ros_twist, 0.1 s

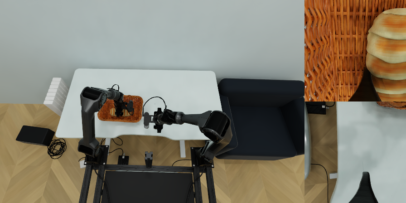R 196 -35 144, 25 19 -95, 97 0 25, 54. L 305 211 30, -3 1 -100, -100 1 3, 54. Camera -152 -4 1084, 46 0 -89, 2 -100 2

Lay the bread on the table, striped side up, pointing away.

right_twist: {linear: {x: 0.000, y: 0.000, z: 0.000}, angular: {x: 0.00, y: 0.00, z: 0.00}}
right_gripper: {position: 0.055}
left_twist: {linear: {x: 0.004, y: -0.003, z: 0.164}, angular: {x: -0.01, y: -0.03, z: 0.23}}
left_gripper: {position: 0.042}
